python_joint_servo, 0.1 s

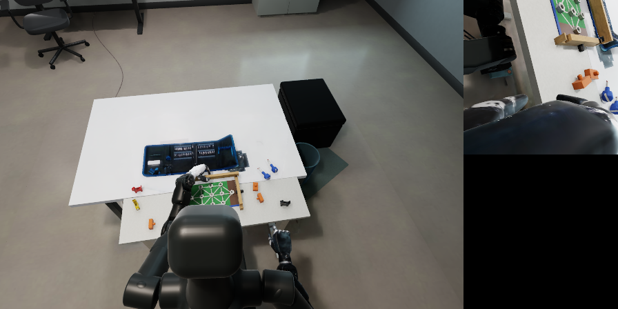R joints 28 -35 17 -36 -46 23 -13, 267 -260 80, 63 49 -60, 74 -16 65, 31, tips -33 86 168, -36 139 179, -33 94 115, -52 94 112, -70 99 108. L joints -49 1 2 34 60 12 -44, 582 32 59, -1 -64 -77, 100 0 -1, 12, tips 4 94 163, 5 133 174, 14 99 111, 32 102 111, 50 107 111. Camera -87 -48 1237, 57 -3 -82, -3 -100 2
right.servo_j([0.488, -0.605, 0.303, -0.630, -0.810, 0.407, -0.231])
right.gripper.move(0.031)
right.move_thumb(-0.033, 0.086, 0.168)
right.move_index(-0.036, 0.139, 0.179)
right.move_middle(-0.033, 0.094, 0.115)
right.move_ring(-0.052, 0.094, 0.112)
right.move_little(-0.070, 0.099, 0.108)
left.servo_j([-0.854, 0.014, 0.031, 0.587, 1.056, 0.209, -0.764])
left.gripper.move(0.012)
left.move_thumb(0.004, 0.094, 0.163)
left.move_index(0.005, 0.133, 0.174)
left.move_middle(0.014, 0.099, 0.111)
left.move_ring(0.032, 0.102, 0.111)
left.move_little(0.050, 0.107, 0.111)

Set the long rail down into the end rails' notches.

right.gripper.move(0.036)
left.servo_j([-0.850, 0.013, 0.035, 0.597, 1.055, 0.199, -0.754])
left.gripper.move(0.004)
left.move_little(0.050, 0.107, 0.110)
